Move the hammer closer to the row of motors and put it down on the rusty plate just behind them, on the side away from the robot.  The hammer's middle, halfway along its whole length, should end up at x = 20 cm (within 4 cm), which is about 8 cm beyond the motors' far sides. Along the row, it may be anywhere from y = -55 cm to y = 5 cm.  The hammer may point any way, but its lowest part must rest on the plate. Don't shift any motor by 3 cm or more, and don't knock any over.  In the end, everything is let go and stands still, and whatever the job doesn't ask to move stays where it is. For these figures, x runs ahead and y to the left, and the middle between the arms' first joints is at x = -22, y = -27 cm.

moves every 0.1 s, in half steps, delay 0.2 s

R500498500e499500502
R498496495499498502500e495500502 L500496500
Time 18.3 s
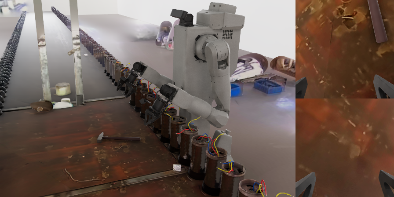C520 R454676745446581479425465556089e572692775 L499682632450584481525536590089e608692686

R495490492499496504500e489502507 L500496500
R490484488499494504500e481502512 L501496498
R487478484498492506500e474502518 L500496500
R484470481497490507500e469502520 L500494500
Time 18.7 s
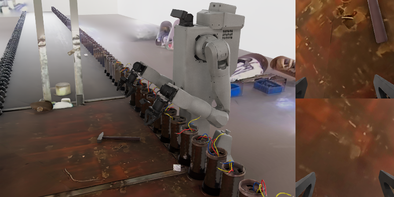C520 R454676745446581478424465555089e571692776 L499682632450584481525536590089e608692686

R484466479497488507500e463502525
R483464477497486509500e460502528
R482460474496484511500e456500533
R482458474498484510500e451500535
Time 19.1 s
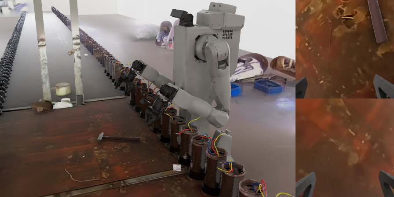C520 R452671740445578471421463550089e564693781 L499682632450584481525536590089e608692686

R484454475498482510500e446498537
R485450473496482511500e442496540
R486450474498480512500e441492544
R489450472498480510500e438490547
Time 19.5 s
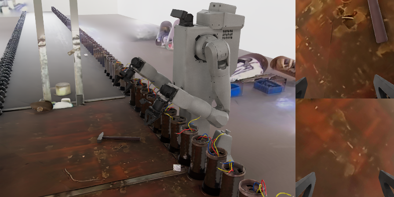C520 R450664736445575463418461543089e557692787 L499682632450584481525536590089e608692686

R491448473498480510500e433486548
R492448476500478511500e433482548
R494450476500478511500e434480550
R498450478500478511500e434476552
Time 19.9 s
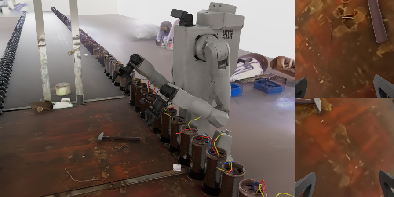C520 R449654729448571452415457530089e544690797 L499682632450584481525536590089e608692686

R501452481501478509500e433472554
R504452484502480507500e434468552
R504454484504480508500e434464552
R507456486504480508500e435460553
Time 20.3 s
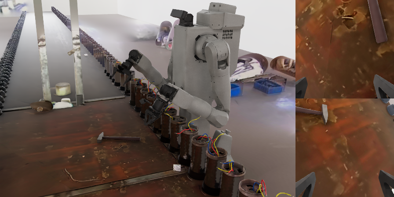C520 R450647725452569445413454518089e533686806 L499682632450584481525536590089e608692686

R508458490504480506500e437458553
R508462495505480504500e440454552
R510464497505482504500e442452551
R511466500505484504500e446450553
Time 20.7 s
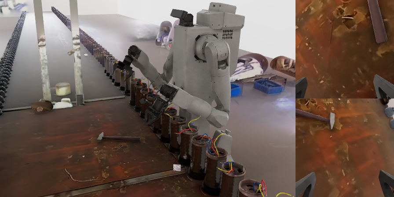C520 R453639722461569439412452502089e520677817 L499682632450584481525536590089e608692686

R512468502507484503500e450448549
R513470505507484503500e452446548
R512470507506486502500e457444548
R514474509506486500500e462446545
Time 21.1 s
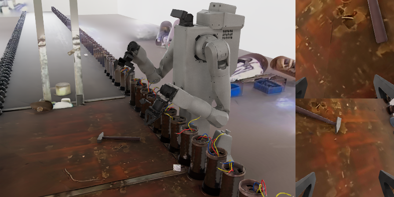C520 R456633722468571437413452490089e511668827 L499682632450584481525536590089e608692686

R513476511506488500500e465446542
R511478511506490500500e468446539
R511480511507490498500e471448536
R510480512507492498500e475450533
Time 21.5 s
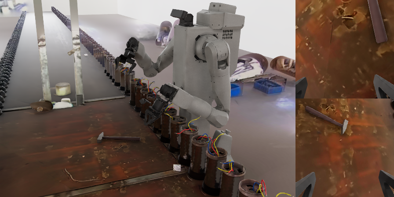C520 R459630724475574437413455481089e505658835 L499682632450584481525536590089e608692686

R508480514506494500500e477452532
R508484514504494500500e482454530
R508484512504494500500e486460527
R508486512504494500500e487464523
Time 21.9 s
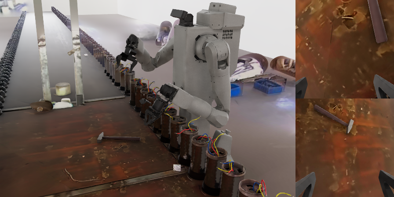C520 R462627726480577439413458474089e501649842 L499682632450584481525536590089e608692686

R507486509504496500500e489468519
R505490508503496499500e490472515
R505492504e493478512
R503494503502498501500e495484509
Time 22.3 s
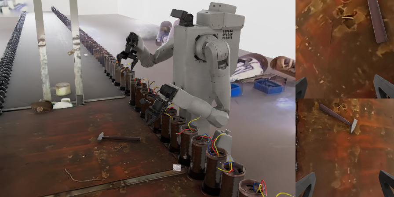C520 R464625728483579441413460471089e499643845 L499682632450584481525536590089e608692686

R501494503e494488504
R500494500e496494500
hold
hold
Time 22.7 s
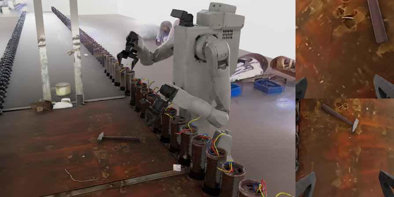C520 R464624729484579441413460470089e499641847 L499682632450584481525536590089e608692686

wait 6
R501502498e497500497
R496506492501498498500e495504492
R489512485499496497500e491508484
R479516475499494497500e488512476
R472522466500494496500e482516468
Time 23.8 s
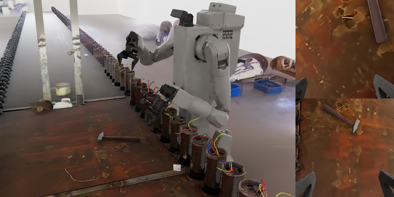C520 R464625728485580441414461468089e498641846 L499682632450584481525536590089e608692686

R471528457500492496500e479518460
R465530451497490497500e476520455
R466538442499488497500e477522449
R468546432500486496500e471520440
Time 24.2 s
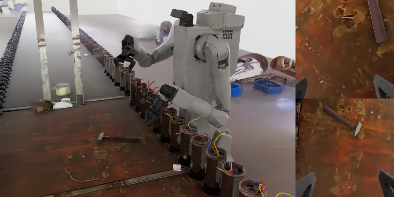C520 R459632720493580441415464462089e494644839 L499682632450584481525536590089e608692686

R471550423501484496500e467518434
R471554417501482498500e465516429
R476558410503480499500e465512423
R483564404504478500500e462508418
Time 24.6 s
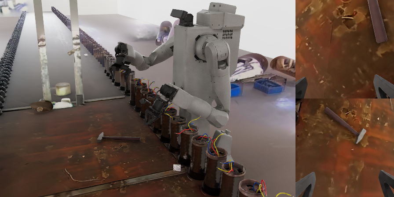C520 R454642708501581442418467453089e489647829 L499682632450584481525536590089e608692686

R488568400506476502500e462504413
R493568399507474503500e463500411
R496572402509474503500e463494409
R500572404511472506500e464488408
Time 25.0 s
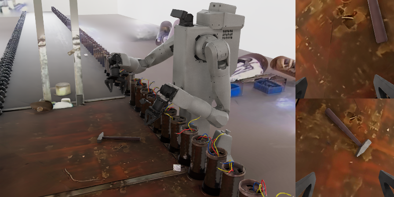C520 R452660688512585448429471436089e482648812 L499682632450584481525536590089e608692686

R502574409514472509500e466482408
R502572415513472511500e468478409
R500568421515472512500e470474410
R497568433517472513500e473470413
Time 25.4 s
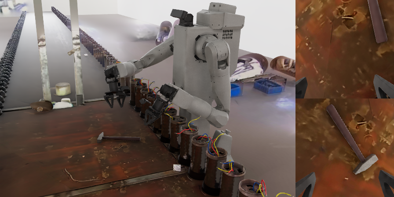C520 R454678672518590460446475420089e475646796 L499682632450584481525536590089e608692686

R495564440516472514500e476468416
R489558449515474516500e479466420
R481552459517476517500e481464425
R477544466517476517500e484464428
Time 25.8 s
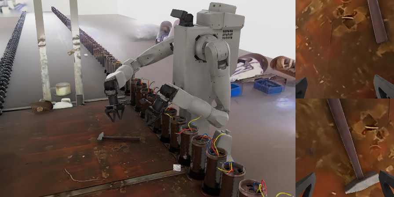C520 R454692662517595474463481409089e471641782 L499682632450584481525536590089e608692686

R472536472515478516500e488464434
R472530479514480514500e490466441
R470524484514484514500e492468448
R466518487513486516500e494470453
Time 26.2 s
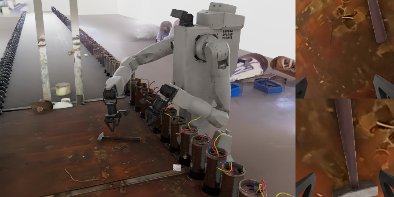C520 R450704658510599490482491402089e468634768 L499682632450584481525536590089e608692686

R470510489510488512500e496474460
R476504489507490509500e497480469
R481502493505492508500e498484478
R487502495504496506500e499490487
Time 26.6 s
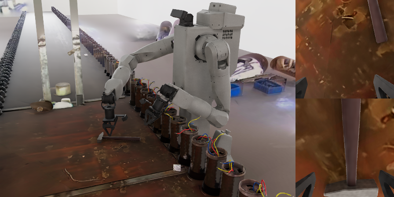C520 R444707657502600499491499400089e467629761 L499682632450584481525536590089e608692686

R495500496e501496492
R500498496
hold
hold
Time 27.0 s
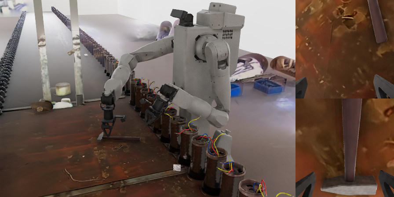C520 R442708657500600500493500400089e467628758 L499682632450584481525536590089e608692686

hold
R496516494500500500466
R490530492500500500466
R491540495500500500479
R501544498e524546492
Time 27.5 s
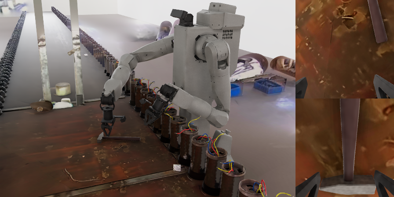C520 R441708656500600500493500400066e467628757 L499682632450584481525536590089e608692686

R506542502e525550496
R513546505
R511538506
R504522501
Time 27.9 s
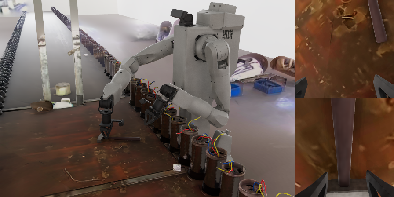C520 R440716655499600500493500400053e471634755 L499682632450584481525536590089e608692686

R503510499500500500460
R501506498498500499460e506512500
R501504496498500499460e506512500
R506508500500500500480
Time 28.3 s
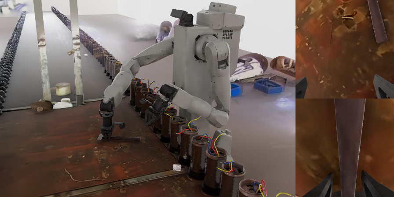C520 R440718656499600500493500400020e472636755 L499682632450584481525536590089e608692686

R504506501500500500481
R504506500501500498481
R502504501501500498481
R502490501
R504476501
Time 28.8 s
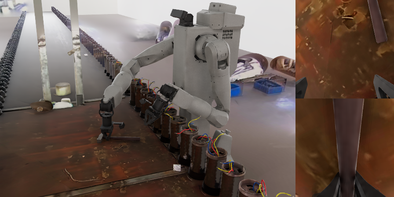C520 R440718655499600500493500400019e472637755 L499682632450584481525536590089e608692686

R502452501
R497432501
R484440496
R478456492496502505490
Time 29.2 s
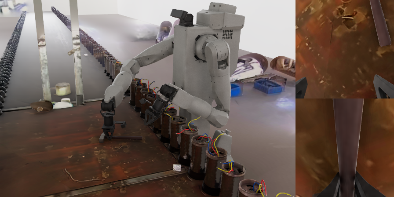C520 R444716657502600502494503400019e472636756 L499682632450584481525536590089e608692686

R482474496
R491484497
R491484497
R491484497
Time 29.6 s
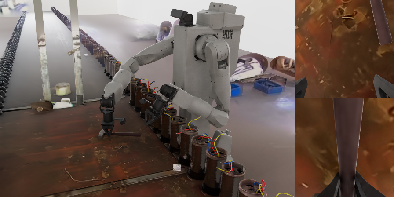C520 R442711656501600501493501400019e470634757 L499682632450584481525536590089e608692686

R491486497
R493488497
R494492498
R498496499
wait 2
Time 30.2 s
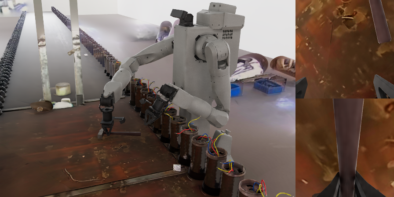C520 R441710656500600501493501400019e470634757 L499682632450584481525536590089e608692686

R507494526500508500490
R515488552500518500490
R517494575501522498490
R515506585501524498490
R519512575501520498490
